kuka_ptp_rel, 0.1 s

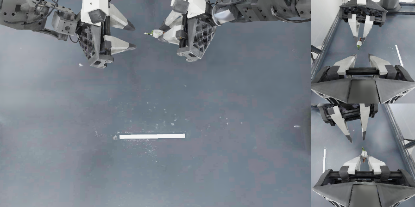R joints -36 14 30 84 17 -101, 221 -29 88, 11 73 -68, 99 -16 -1, 19. L joints 38 13 36 73 -28 -47, 207 46 92, 4 -83 -56, -100 -5 0, 39. Camera -156 -4 795, 29 -1 -96, -2 -100 0

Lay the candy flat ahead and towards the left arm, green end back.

R: PTP_REL {A1 -0.01, A2 0.28, A3 -0.56, A4 -1.31, A5 0.39, A6 0.71}
R: GRIP(7.4)
L: PTP_REL {A1 0.34, A2 0.71, A3 -0.75, A4 1.22, A5 -0.56, A6 -0.43}
L: GRIP(38.8)
